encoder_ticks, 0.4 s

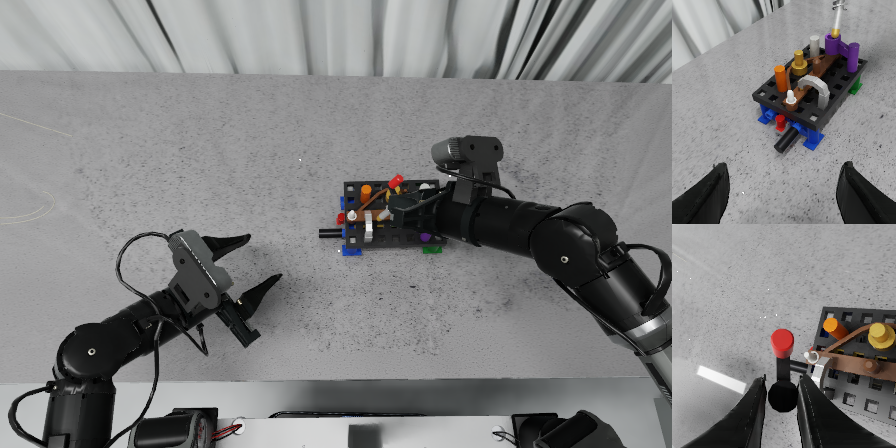R joints 27 79 -77 26 47 7, 304 -36 213, 47 61 -63, 32 -79 -52, 15. L joints 4 48 -41 -58 57 78, 230 160 178, 63 -66 -41, -76 -64 -12, 61. Camera 61 52 740, 37 0 -93, 2 -100 0
2356,2945,1171,2348,2584,2130,15,2099,2597,1580,1385,2691,2937,61

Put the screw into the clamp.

2374,2998,1085,2115,2670,2150,0,2236,2524,1673,1322,2761,2965,70
